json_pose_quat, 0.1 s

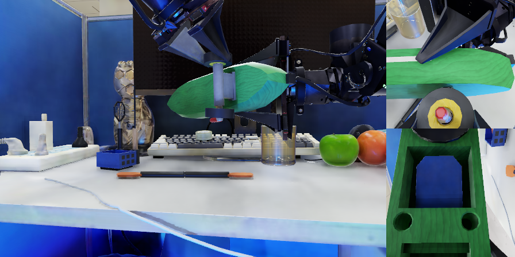R 462 -93 156, 19 98 -3, -11 0 -99, 76. L 418 -48 202, 38 -66 -66, -84 -54 6, 44. Camera -33 -16 111, 100 0 -4, 0 -100 0
{"right": {"position": [0.462, -0.093, 0.156], "rotation": [0.697, -0.708, 0.108, -0.030], "gripper": 0.076}, "left": {"position": [0.418, -0.048, 0.202], "rotation": [0.223, 0.806, -0.423, 0.350], "gripper": 0.044}}

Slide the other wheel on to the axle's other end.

{"right": {"position": [0.462, -0.093, 0.175], "rotation": [0.704, -0.704, 0.074, -0.057], "gripper": 0.035}, "left": {"position": [0.418, -0.047, 0.201], "rotation": [0.220, 0.805, -0.425, 0.351], "gripper": 0.002}}
